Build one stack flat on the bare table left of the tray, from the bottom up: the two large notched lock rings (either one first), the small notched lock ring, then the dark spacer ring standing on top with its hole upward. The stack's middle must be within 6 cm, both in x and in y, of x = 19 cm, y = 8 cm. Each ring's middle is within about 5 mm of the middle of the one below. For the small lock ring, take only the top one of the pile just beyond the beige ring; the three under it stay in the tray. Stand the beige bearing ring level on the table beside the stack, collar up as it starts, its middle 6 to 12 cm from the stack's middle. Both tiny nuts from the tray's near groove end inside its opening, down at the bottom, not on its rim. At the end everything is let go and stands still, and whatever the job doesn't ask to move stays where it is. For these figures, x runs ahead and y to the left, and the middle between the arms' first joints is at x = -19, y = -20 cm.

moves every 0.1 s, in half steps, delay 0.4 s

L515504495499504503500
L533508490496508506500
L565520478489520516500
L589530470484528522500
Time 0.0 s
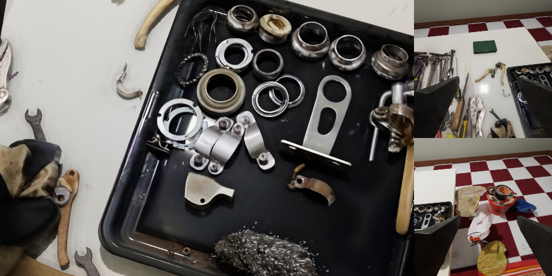C572 R594623263534562571590500457085 L455625331531566569591501458086

L601544467477540532468
L601556467475548537468
L589566470474550540482
L580572469474550540500
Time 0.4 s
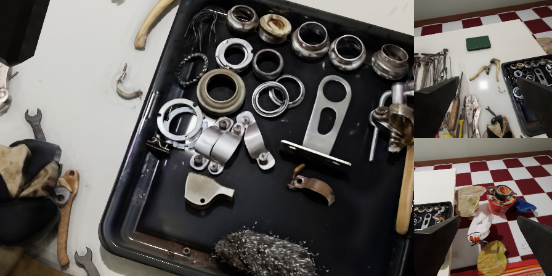C572 R594623263534562571590500457085 L467629327533573560584506446086

L566582476474550540500
L558590479474552540500
L548606481473552538500
L539618485473550538500
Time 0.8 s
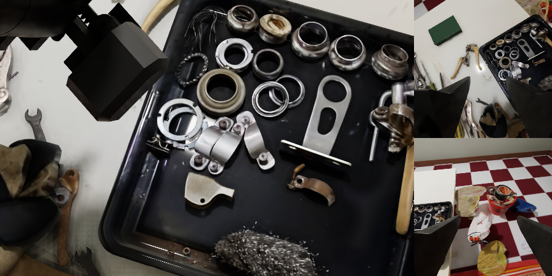C572 R594623263534562571590500457085 L485642320527590533559512420055

L528618488480538530500
L517612493485528522500
L507582497491514510500
L503554501
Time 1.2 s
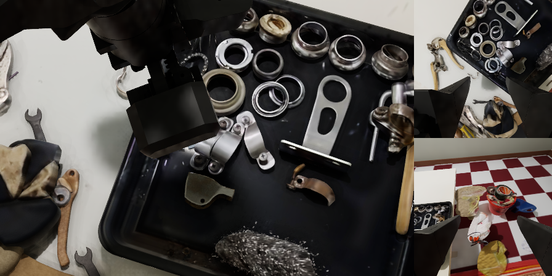C572 R594623263534562571590500457085 L495663316509599507524505403053

L501524502
L499508503
L501498502
hold
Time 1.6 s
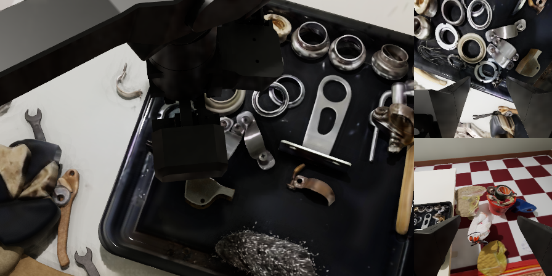C572 R594623263534562571590500457085 L497681314500600500510500401053

hold
hold
hold
L494510502
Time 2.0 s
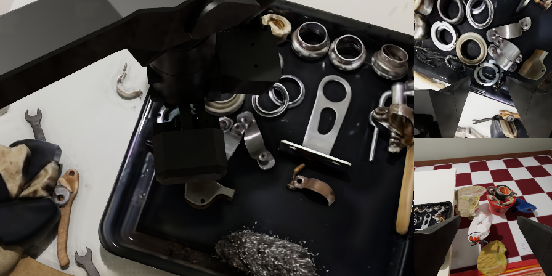C572 R594623263534562571590500457085 L497682314500600500510500401053

L492520501
L494528501
L497530499
L500524500
L500520500
L500510500
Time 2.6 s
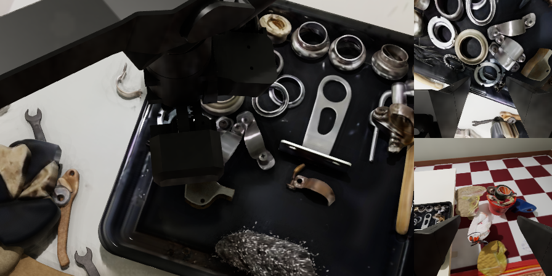C572 R594623263534562571590500457085 L495685315500600500511500401053

L498506501
L500500500500500500495
L499500498500500500495
L500500500500500500492
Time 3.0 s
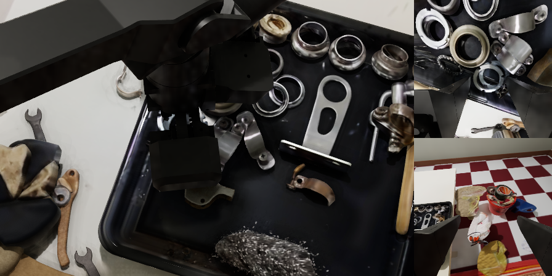C572 R594623263534562571590500457085 L495689315500600500511500401053

L500502500500500500492
L500502500500500500495
L498502501501500502492
L500500500500500500495
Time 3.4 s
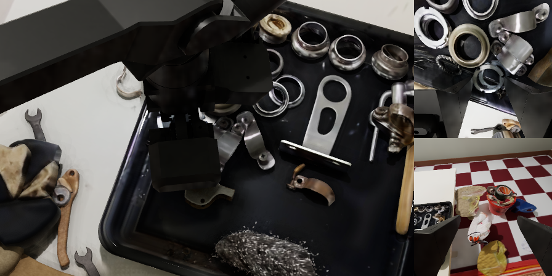C572 R594623263534562571590500457085 L495689314500600500511500401046

L500500500500500500495
L502488499500500500506
L500478500
L485460505500490500500
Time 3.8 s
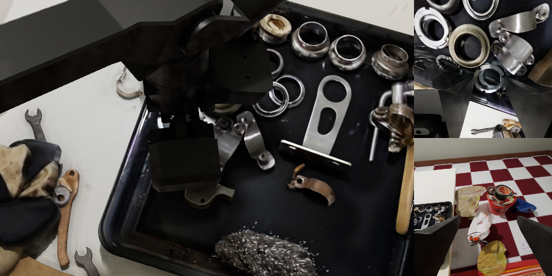C572 R594623263534562571590500457085 L495689315500600500511500401043

L471444513500480500500
L441460526500452500500
L421482534499432498500
L414500538499420498500
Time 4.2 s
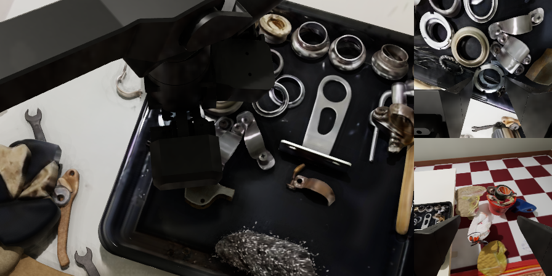C572 R594623263534562571590500457085 L495685315500600500512500401043

L419502533499420498500
L426522530500432500500
L428540529500440500500
L455544517500468500500
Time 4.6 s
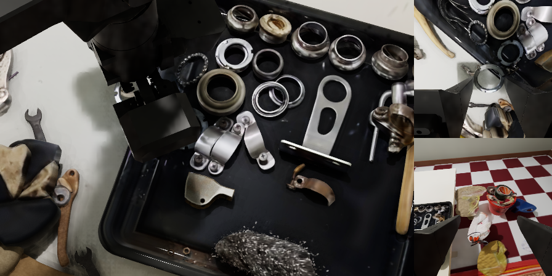C572 R594623263534562571590500457085 L481680321499600500552500414043

L480538509500488500500
L498520501
L500508500
hold
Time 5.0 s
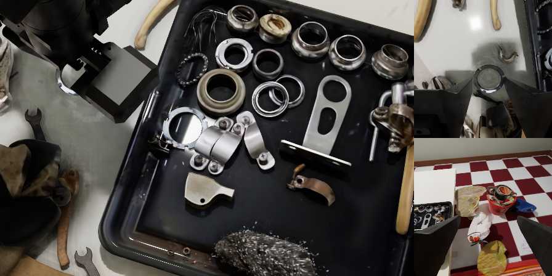C572 R594623263534562571590500457085 L467686326499600500582501443043

hold
hold
L500506500
L498514501
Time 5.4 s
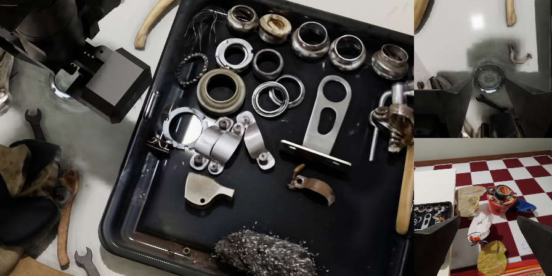C572 R594623263534562571590500457085 L467689326499600500581501442043

L498518501
L500518500
L501516502
L498514501
L498508501
hold
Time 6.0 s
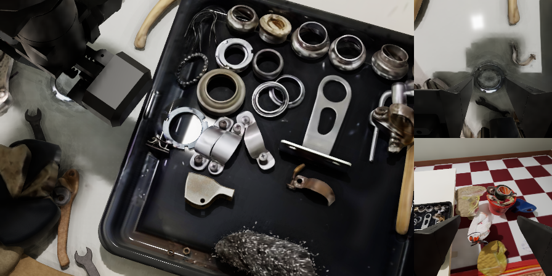C572 R594623263534562571590500457085 L467691326499600500581501442043

L500500500500500500515
L499502498500500500515
L500500500500500500509
hold
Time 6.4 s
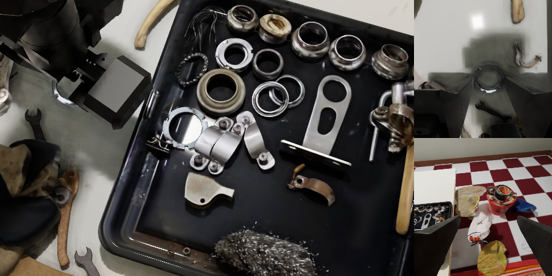C572 R594623263534562571590500457085 L467693326499600500582501442043

hold
hold
hold
L502484499
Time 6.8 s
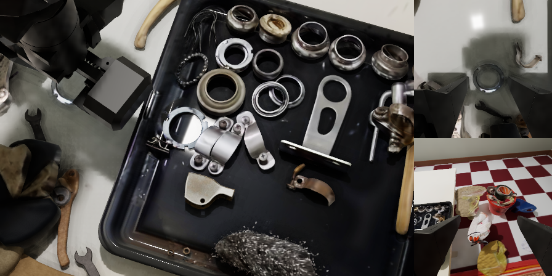C572 R594623263534562571590500457085 L467693326499600500582501442057

L502468499
L528444499501476497500
L552428495499452498500
L577442491498430496500
L591466489498420496500
L597488488497416497500
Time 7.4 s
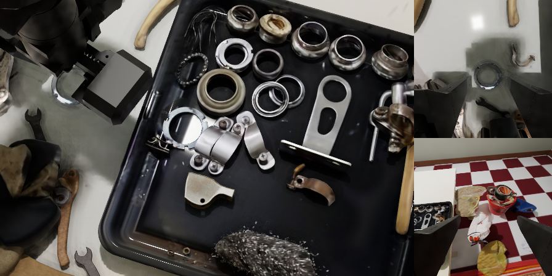C572 R594623263534562571590500457085 L468688326499600500584501445057

L597494488497416497500
L598498490497426499500
L600498489499432498500
L575502491499458498500
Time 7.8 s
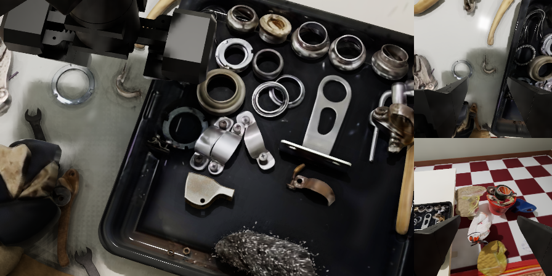C572 R594623263534562571590500457085 L485679325499600500600501496057

L546508495500482500500
L519508498
L506502499
hold
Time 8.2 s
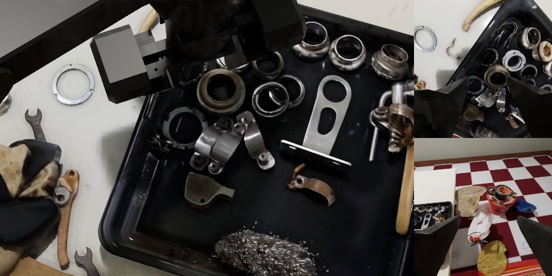C572 R594623263534562571590500457085 L504680322499600500591501541057

hold
hold
hold
L500510500500502500500
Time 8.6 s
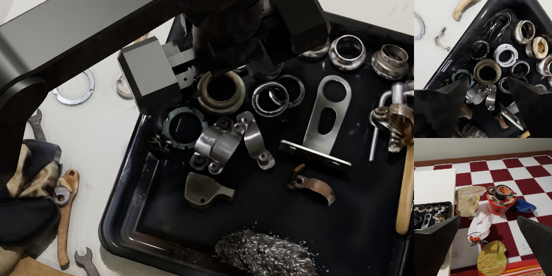C572 R594623263534562571590500457085 L506681322498600500591502541057

L503520501500504500500
L500526500
L500526500500504500500
L500524500
L500518500
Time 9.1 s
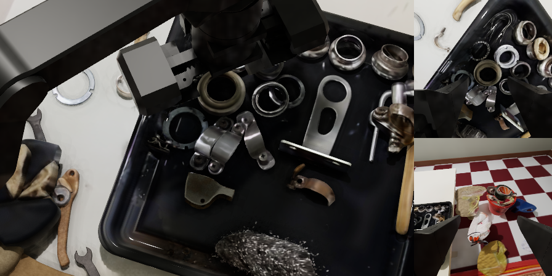C572 R594623263534562571590500457085 L506683323498600500592502540057

L500510500
hold
L503500501499500498495
L503498501499500498495
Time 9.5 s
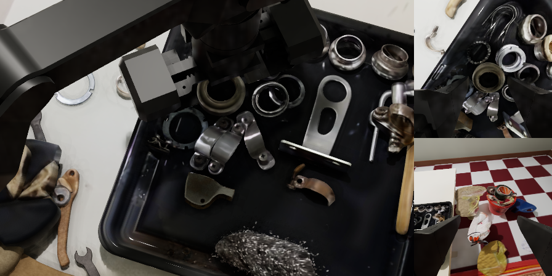C572 R594623263534562571590500457085 L506687322498600500592502538057

L502498499500500500490
L500500500502500499490
L500500500500500500490
L500500500500500500490
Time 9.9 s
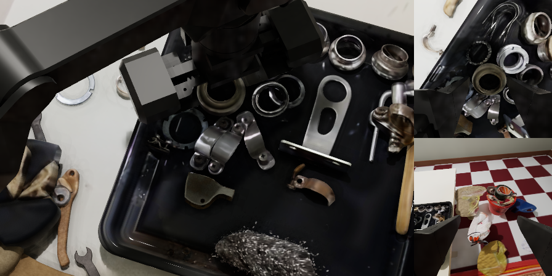C572 R594623263534562571590500457085 L506688323499600500592502538050

L500500500500500500490
L500500500500500500495
L500500500500500500495
L497486499500500500495
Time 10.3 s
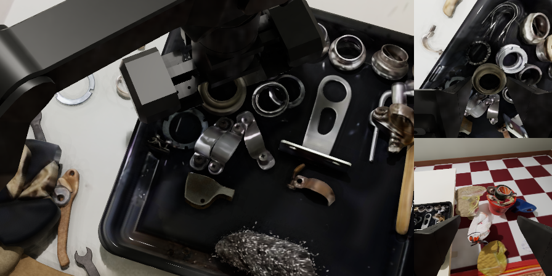C572 R594623263534562571590500457085 L506688322499600500592502538047

L496472495500500500505
L469456514500510500500
L447448534502522499500
L417468554503552501500
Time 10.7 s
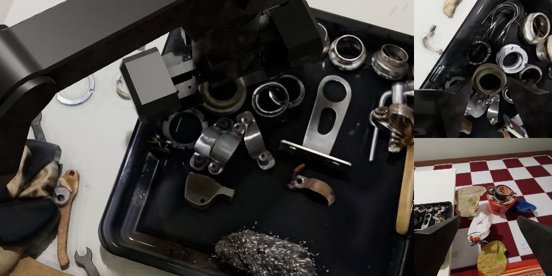C572 R594623263534562571590500457085 L506687323499600500592501538047

L401490563503576503500
L395502563502590504500
L397500564503590503500
L403510562503578503500
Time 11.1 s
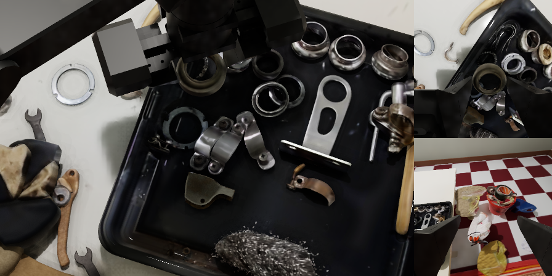C572 R594623263534562571590500457085 L496679328499600500597501523047

L405524561502566504500
L439536540501536502500
L470542517500512500500
L496526502
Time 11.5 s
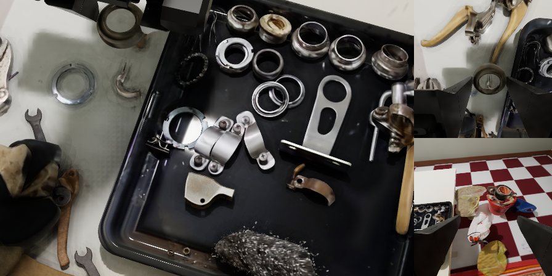C572 R594623263534562571590500457085 L476680341499600500593501462047

L498508501
hold
hold
hold
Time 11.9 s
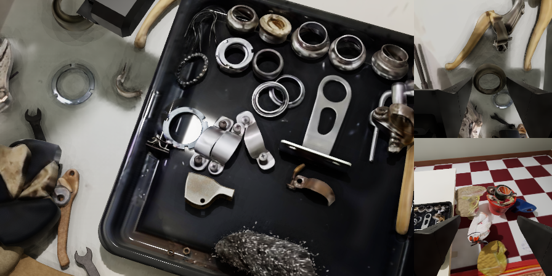C572 R594623263534562571590500457085 L467687345499600499586501449047

hold
L500508500
L501514502
L498518501
L500520500
L500518500
L499518498
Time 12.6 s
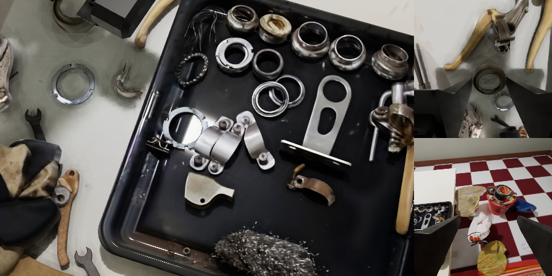C572 R594623263534562571590500457085 L467688346499600500586501449047

L499508498
L499504498
L500502500500500500514
L500502500500500500509
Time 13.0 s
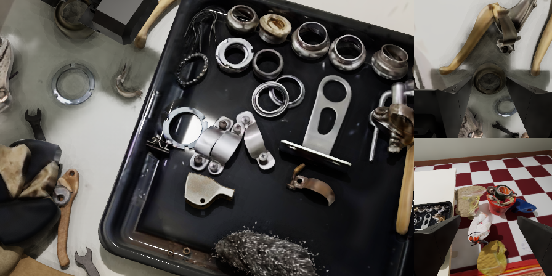C572 R594623263534562571590500457085 L467691346499600500586501449047

L500502500500500500505
hold
hold
hold
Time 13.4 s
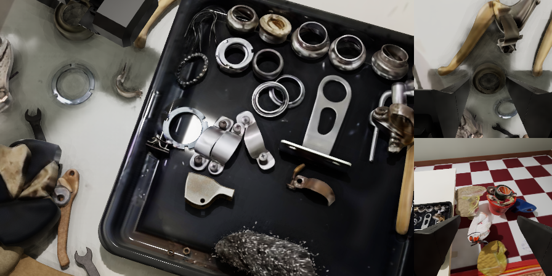C572 R594623263534562571590500457085 L467691346499600500586501449060

hold
hold
L500482500
L500462500
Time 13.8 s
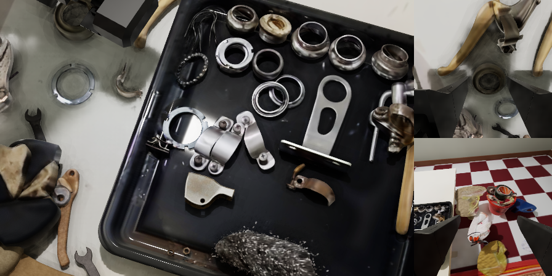C572 R594623263534562571590500457085 L467692346499600500586501449056

L525442476502530499500
L546434450501558502500
L566458430501580502500
L569482424503586501500
L570500421501588502500
L572498421501590502500
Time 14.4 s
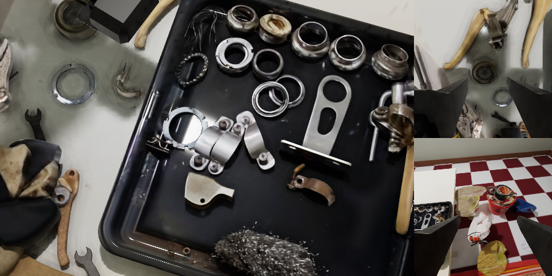C572 R594623263534562571590500457085 L472682341499600500575500433056

L574498420503584501500
L577500416502576499500
L554514439500546500500
L531524465500520500500
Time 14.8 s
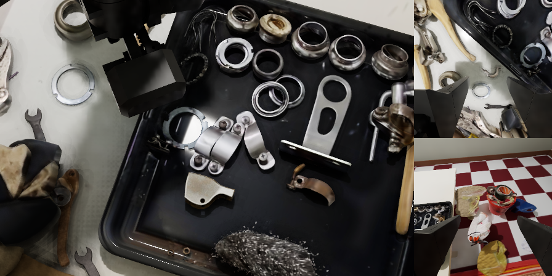C572 R594623263534562571590500457085 L486680325499600500523500403056

L510518487
L505506496
hold
hold
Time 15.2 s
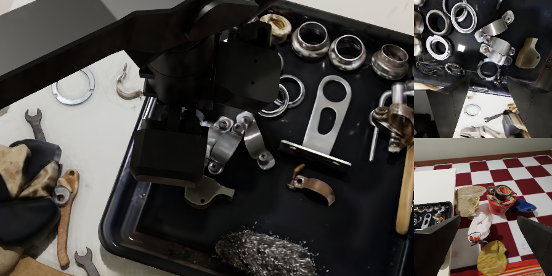C572 R594623263534562571590500457085 L497682313500600500487500401056

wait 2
L499510503
L498518505
L495526504
L496528502
L500524500
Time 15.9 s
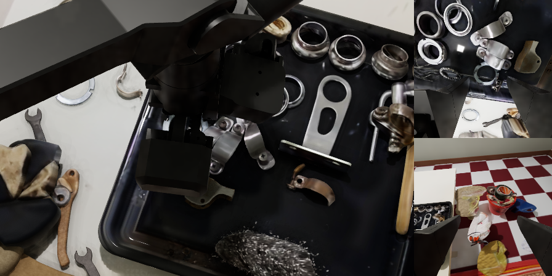C572 R594623263534562571590500457085 L498683312500600500487500401056

L500520500
L497510499
L497504499
L500500500500500500495
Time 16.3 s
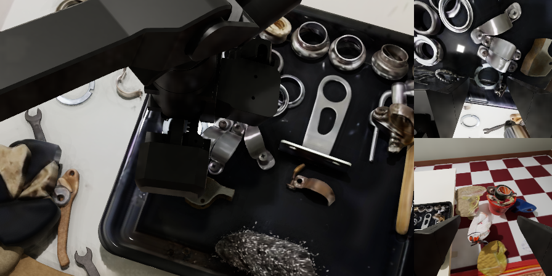C572 R594623263534562571590500457085 L497688313500600500487500401056

L500500500500500500495
L500498500500500500492
L500498500500500500492
L500498500500500500492
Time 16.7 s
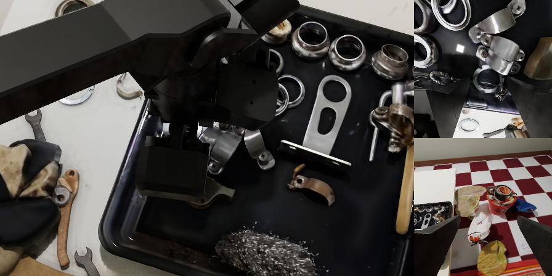C572 R594623263534562571590500457085 L497690313500600500487500401054

L500500500500500500492
L500500500500500500495
L500500500500500500495
L499498507500500500506
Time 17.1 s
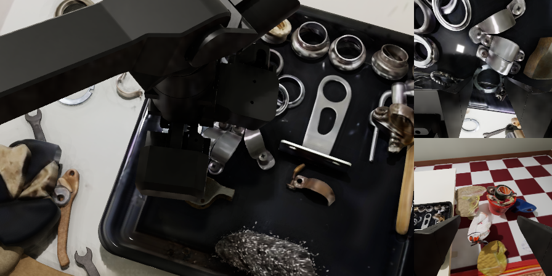C572 R594623263534562571590500457085 L497689313500600500487500401044

L496498511
L496496511
L499492507
L500478504
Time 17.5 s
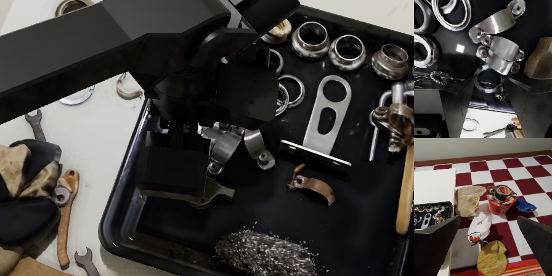C572 R594623263534562571590500457085 L497689313500600500487500401043

L498466501
L469458514500494500500
L435458526500486500500
L403476538500472500500
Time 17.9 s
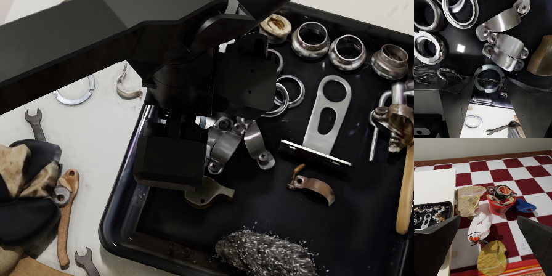C572 R594623263534562571590500457085 L496687315500600500487500401043

L388496542500462500500
L395522539500466500500
L409538535500472500500
L447542519500486500500
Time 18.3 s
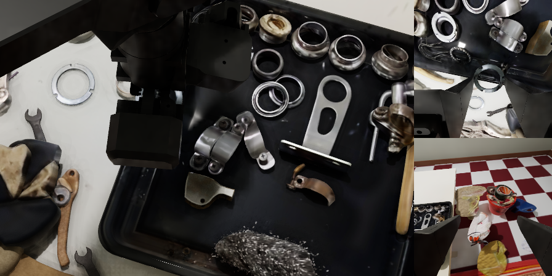C572 R594623263534562571590500457085 L485679319500600500496500400043

L477540508
L498524501
L500510500
hold
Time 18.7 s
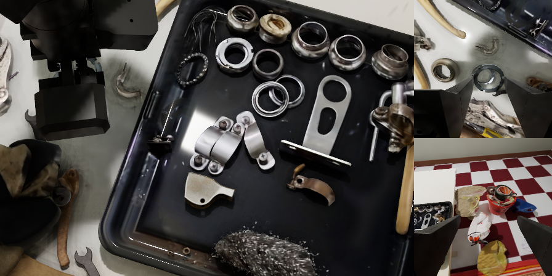C572 R594623263534562571590500457085 L467685326500600500517500402043

hold
L498506501
L499514503
L498518501
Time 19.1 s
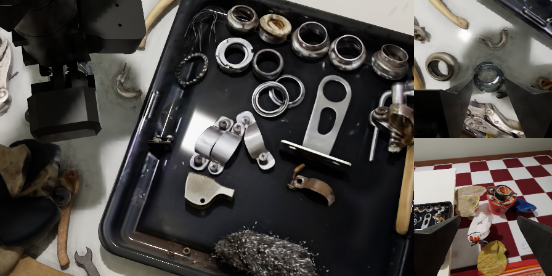C572 R594623263534562571590500457085 L467688326500600500517500401043

L499520498
L499516498
L500514500
L500508500
hold
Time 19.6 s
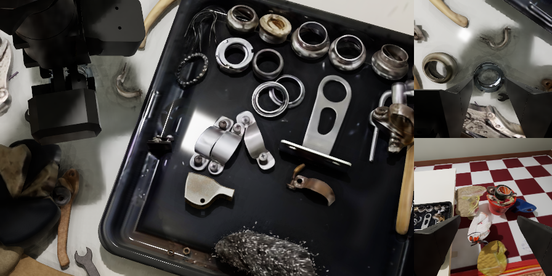C572 R594623263534562571590500457085 L467690326500600501517501401043

L497502499498500501514
L500502500498500501511
L500500500500500500506
hold
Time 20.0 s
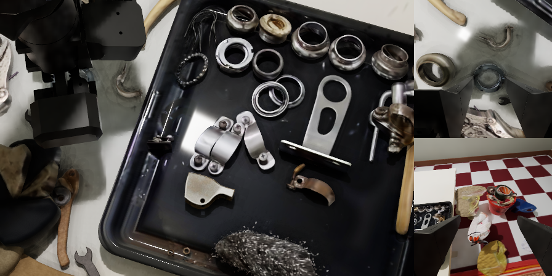C572 R594623263534562571590500457085 L467692326500600501517501401043

hold
hold
hold
L500486500
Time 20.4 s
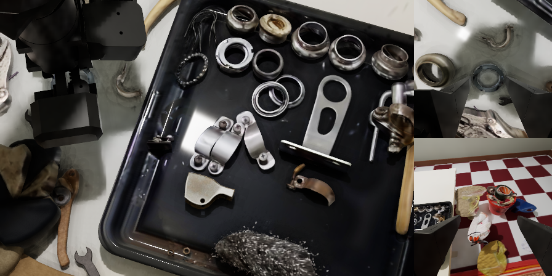C572 R594623263534562571590500457085 L467692326500600500516500401052

L502470499
L526446504501496497495
L549432507502492495495
L586446508502486490492
L610470511502482488500
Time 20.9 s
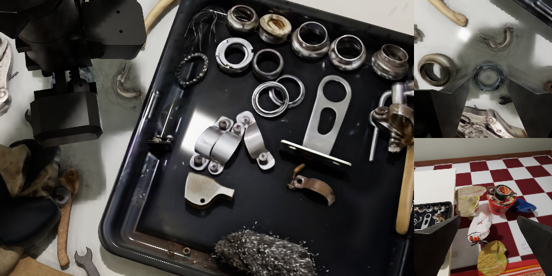C572 R594623263534562571590500457085 L467690326500600501516501401052

L623488512501480487500
L622492515503478486500
L613496514502482488500
L603496512500486491500
